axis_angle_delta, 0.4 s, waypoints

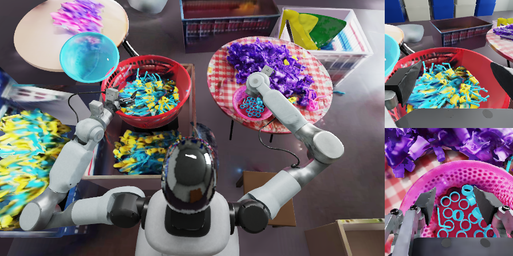R 664 -331 102, 53 -26 -80, -53 -85 -7, 53. L 540 330 215, 93 -25 -25, -27 -96 -2, 92. Camera -100 -6 1044, 47 1 -88, 6 -100 2

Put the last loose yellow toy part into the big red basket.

right position: 0.1 -16.5 -2.1; rotation: -0.13 0.14 -0.98 19.3; gripper: 5.3
